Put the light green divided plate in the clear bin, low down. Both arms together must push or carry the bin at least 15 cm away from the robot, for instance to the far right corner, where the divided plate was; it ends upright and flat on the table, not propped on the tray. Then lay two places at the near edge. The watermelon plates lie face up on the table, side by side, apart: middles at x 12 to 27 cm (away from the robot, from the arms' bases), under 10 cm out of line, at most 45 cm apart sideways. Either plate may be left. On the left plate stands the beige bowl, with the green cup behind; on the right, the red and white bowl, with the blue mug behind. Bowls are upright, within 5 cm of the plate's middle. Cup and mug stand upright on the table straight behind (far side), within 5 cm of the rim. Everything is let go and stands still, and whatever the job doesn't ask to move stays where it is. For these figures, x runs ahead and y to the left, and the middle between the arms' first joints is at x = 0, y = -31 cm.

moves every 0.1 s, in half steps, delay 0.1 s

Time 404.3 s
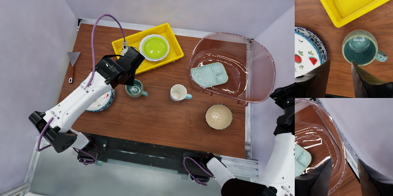C578 R640643285557546568576503435044 L471661307491589545598516487038

L487514496497500507500
L490512497497500507500
L492512497
L492510497
L492510497
L492510499
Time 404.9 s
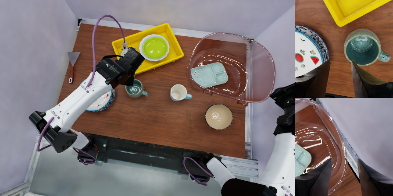C578 R640643285557546568576503435044 L470661306490589544598518487038

L494510499
L494510499
L478522477496508511500
L465536453492514517500
L464534451494516517500
L464520449498522516491
L463512453504526516491
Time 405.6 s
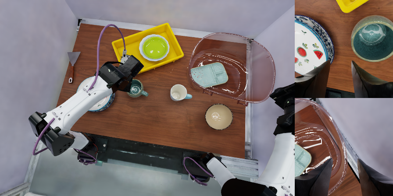C578 R640643285557546568576503435044 L464668298484591539595525481036

L461512457504524516493
L455512452501526520495
L457508456501528522500
L459508457501526522500
L460510463501524520500
